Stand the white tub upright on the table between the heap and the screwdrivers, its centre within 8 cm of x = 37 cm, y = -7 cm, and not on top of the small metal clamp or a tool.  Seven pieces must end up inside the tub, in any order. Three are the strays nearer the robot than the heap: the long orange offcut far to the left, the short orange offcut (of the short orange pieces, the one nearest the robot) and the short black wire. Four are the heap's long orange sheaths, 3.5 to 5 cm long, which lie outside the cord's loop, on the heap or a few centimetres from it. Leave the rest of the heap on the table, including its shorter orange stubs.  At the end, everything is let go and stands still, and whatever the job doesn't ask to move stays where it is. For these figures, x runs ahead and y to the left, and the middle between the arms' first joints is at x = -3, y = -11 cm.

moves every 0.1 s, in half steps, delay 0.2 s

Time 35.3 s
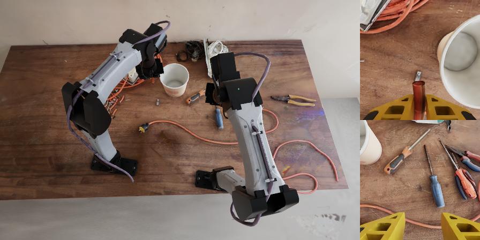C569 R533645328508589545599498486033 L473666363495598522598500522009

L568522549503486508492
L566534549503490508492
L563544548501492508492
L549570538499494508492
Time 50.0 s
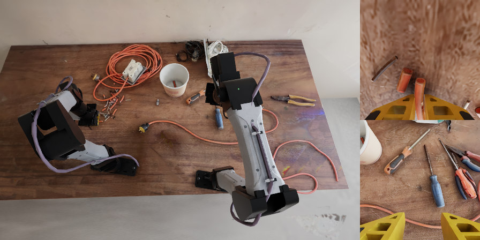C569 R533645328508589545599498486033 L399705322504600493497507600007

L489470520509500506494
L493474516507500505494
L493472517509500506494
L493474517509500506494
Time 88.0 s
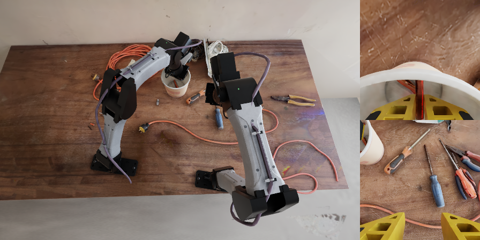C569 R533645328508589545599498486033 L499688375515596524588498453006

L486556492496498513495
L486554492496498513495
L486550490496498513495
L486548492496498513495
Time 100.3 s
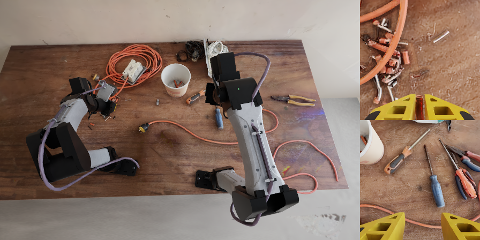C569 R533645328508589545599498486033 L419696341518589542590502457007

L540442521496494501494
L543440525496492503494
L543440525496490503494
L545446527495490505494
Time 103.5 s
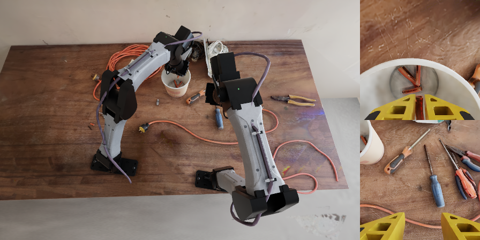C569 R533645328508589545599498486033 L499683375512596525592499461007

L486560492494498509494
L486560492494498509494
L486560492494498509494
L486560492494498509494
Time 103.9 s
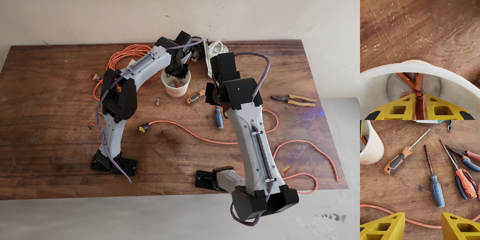C569 R533645328508589545599498486033 L499687375512596525592499461007

L486556490494498509494
L486558490494498509494
L486558490492498510494
L486554490492498510494
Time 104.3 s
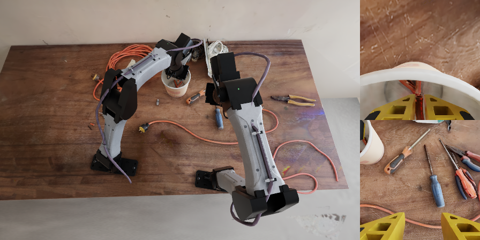C569 R533645328508589545599498486033 L499689375512596526592499461007

L486550492494498509494
L486550492494498509494
L486548490492498510494
L486546490492498510494
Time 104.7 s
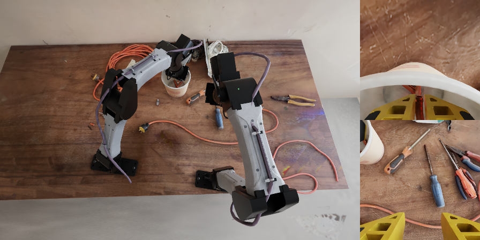C569 R533645328508589545599498486033 L499690375512596526592499461007

L486546490494498509494
L486540492494498509494
L491524495497498507494
L496508499
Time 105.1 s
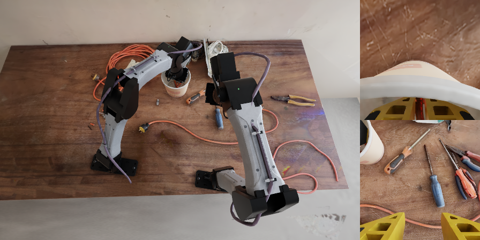C569 R533645328508589545599498486033 L498695374509597523592501462007

hold
hold
L502496502
L502496502
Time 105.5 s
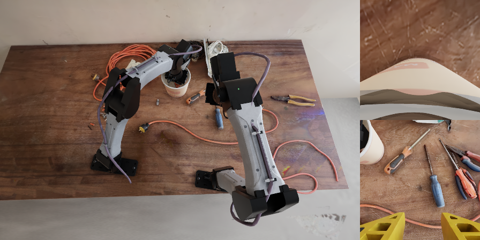C569 R533645328508589545599498486033 L497696374507597522593502462007

L502496502
L502496502
L500496502
L500496502
L500496500
L500496500
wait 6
L500496500500500498514
L500496500500500498513
L500496502500500498509
L502496502
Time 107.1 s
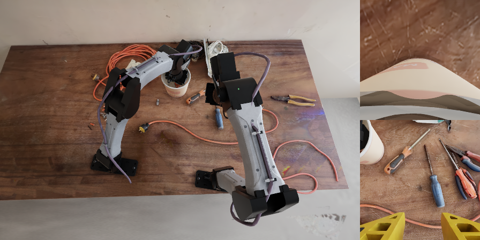C569 R533645328508589545599498486033 L497696374507597523593502462019

L502496500
L500496502
L503472504505500495500
L505448505511500492500
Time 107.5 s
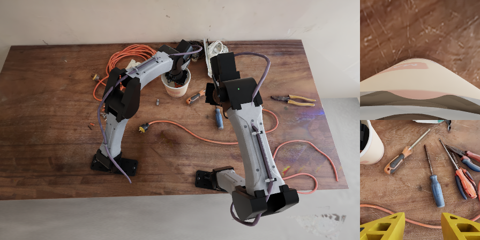C569 R533645328508589545599498486033 L497696374507597523593502462019

L505408505509500494500
L503380506507500495500
L495366505507500495500
L489362504511500492500
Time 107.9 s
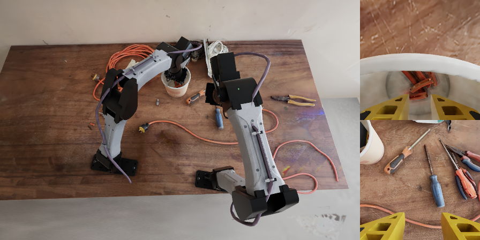C569 R533645328508589545599498486033 L496688373507597522593502462019

L466394490507500495500
L449426485505500495500
L429462476500500498500
L415492466494500503500
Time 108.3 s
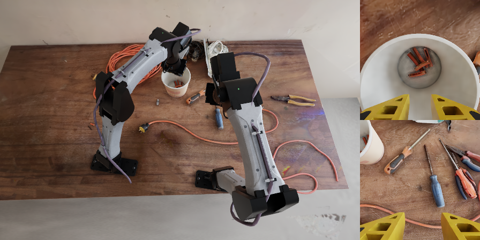C569 R533645328508589545599498486033 L493670371509596526593501463019

L419506466492502503500
L423508465494502503500
L423508465494504501500
L423508465494504501500
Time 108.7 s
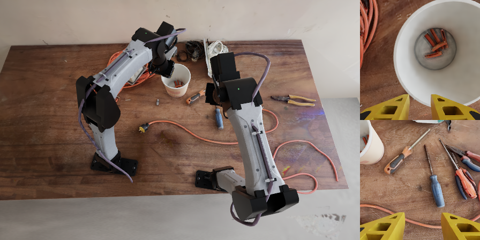C569 R533645328508589545599498486033 L480670364507597522593502464019

L423510467
L425512467496504501500
L425514465494504501500
L427514464494504501500
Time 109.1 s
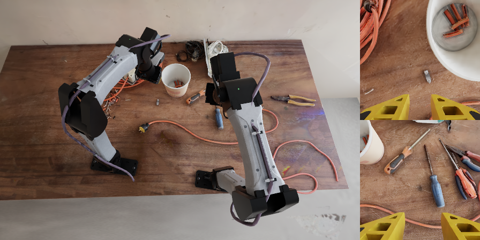C569 R533645328508589545599498486033 L467672358506598519594501465019

L427516464494504501500
L427516464494504501500
L427516464494504501505
L427516464494506501505
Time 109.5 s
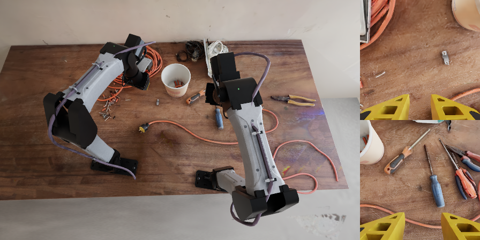C569 R533645328508589545599498486033 L454674351504599516594501466019

L427518464494506501500
L427518464494506501500
L429520464494506501500
L428518462494506501500
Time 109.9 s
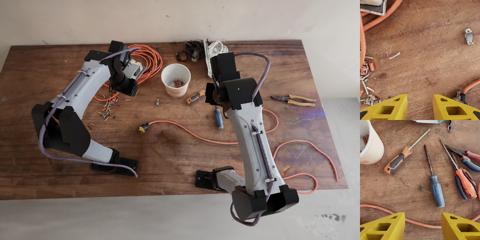C569 R533645328508589545599498486033 L441677345503599513595502467023

L428518462494508501500
L428518462494508501500
L428520460492508501500
L430520460492508501500
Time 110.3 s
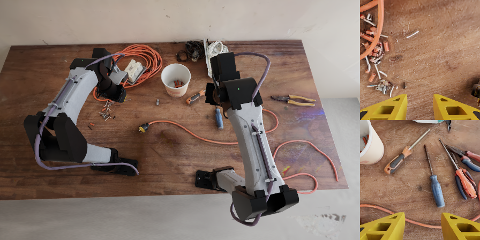C569 R533645328508589545599498486033 L429679339501599510595502469023

L430520458492508499505
L430520458492508499505
L429520456492510499500
L431520455492510499500
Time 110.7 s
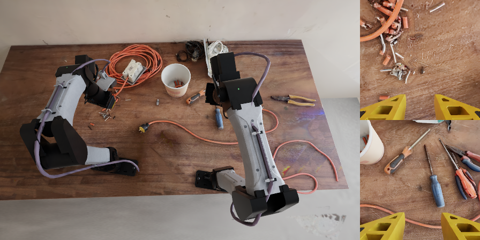C569 R533645328508589545599498486033 L416682333500600507595502470028

L429520456492510501500
L430520458492510501500
L452514470494510501500
L457518475494510501500
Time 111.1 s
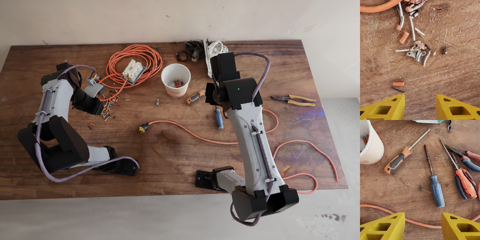C569 R533645328508589545599498486033 L404685326500600504596501470028

L459522475492510501500
L456526471492506501500
L470522479490506500500
L478528481490506500500
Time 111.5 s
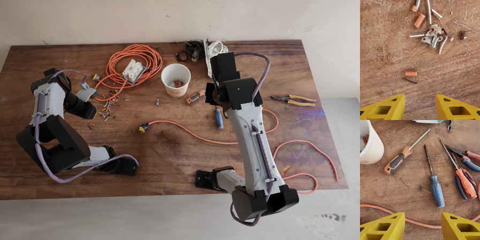C569 R533645328508589545599498486033 L397686323498600504595503469028

L481530485491506497500
L481532483491504497500
L483530483491502497500
L487526484491502497500
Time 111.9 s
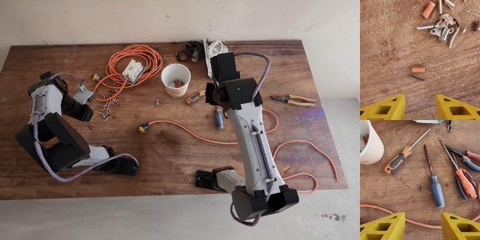C569 R533645328508589545599498486033 L394688322498600503594503467028

L490528488491502497500
L492530489491502497500
L494532487491502497500
L496526487493500497500
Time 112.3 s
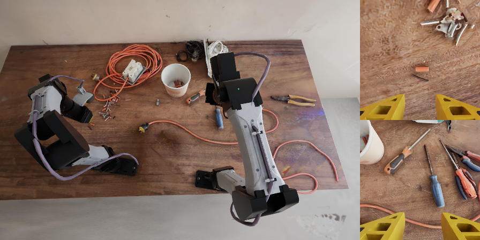C569 R533645328508589545599498486033 L393691321498600503594503467028

L496520489493500497500
L496514491493500497500
L496514491493500497500
L496514491493500497500
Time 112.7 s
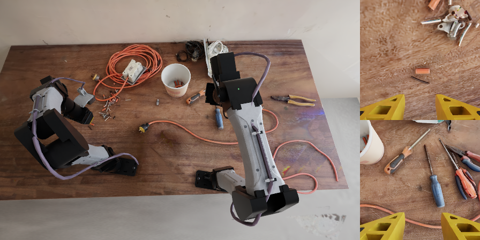C569 R533645328508589545599498486033 L393692321498600502594503467028

L496514491493502497500
L497510492
L499506494
L499502496
hold
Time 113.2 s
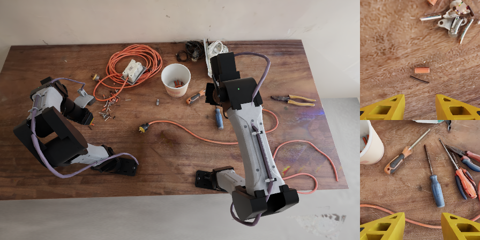C569 R533645328508589545599498486033 L393694320499600500594501466028

hold
hold
L503516504500498500500
L505532507500496502500
L509542506
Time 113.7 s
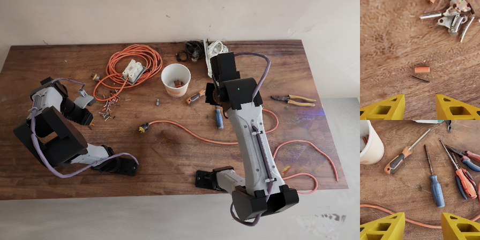C569 R533645328508589545599498486033 L392694320498600500594501466028

L511544504498494500500
L511538504
L511534504
L509528505
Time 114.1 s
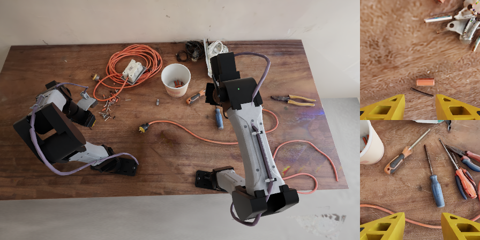C569 R533645328508589545599498486033 L392702320498600500595502468028

L509522505
L509516505
L509512505
L509510505
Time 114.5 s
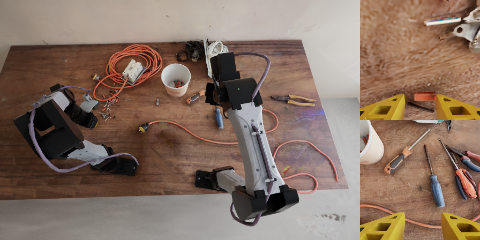C569 R533645328508589545599498486033 L392706320498600500595502469028

L509510505
L509510505
L509510505
L509510505
L509510505
L509510505
L509510505
L509510505
L509510505
L509510505498500498482
L509510505498500498482
L505510505500500500491
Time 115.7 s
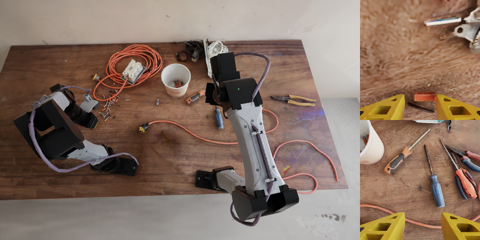C569 R533645328508589545599498486033 L393706320499600500595501468020

L511510504
L511508502
L510508500
L510508500
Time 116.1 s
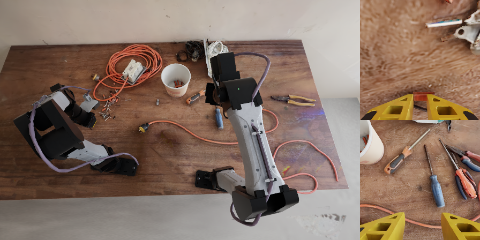C569 R533645328508589545599498486033 L392706321497600500595503468011

L509504503500498500500
L507498505502500502500
L504488509507498503500
L500478514511500506500
L504456509504500501500
L507436505495500497500
L502444514
L489460530509498505500
L492474526509500506500
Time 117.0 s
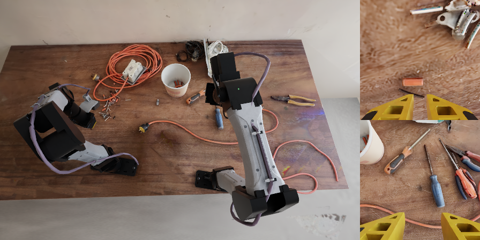C569 R533645328508589545599498486033 L394700318501600495595498468011

L496478521507500505500
L496478521507500505500
L496478521509500505500
L497482517507498505500
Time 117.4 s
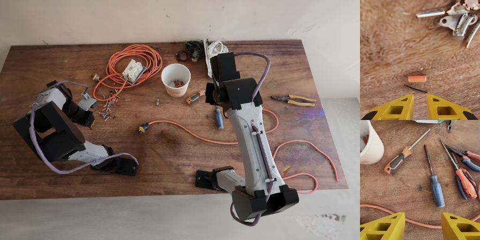C569 R533645328508589545599498486033 L393700320500600497595499468011

L500488510
L501492506
hold
hold
